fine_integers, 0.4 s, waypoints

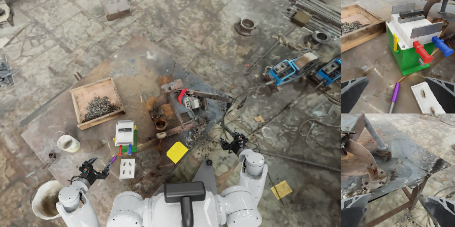R 356 -305 171, 78 21 -59, 27 -96 0, 79. L 247 416 168, 74 -28 -61, -36 -93 0, 79. Camera 51 39 1213, 41 -2 -91, -5 -100 -1
35602,-30520,17105,-26728,-3666,-13624,7880,24720,41648,16753,26379,-4965,12983,7880

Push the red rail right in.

35423,-26184,15705,-26622,-4655,-13172,4480,24638,38735,16261,28030,-3730,10725,5213
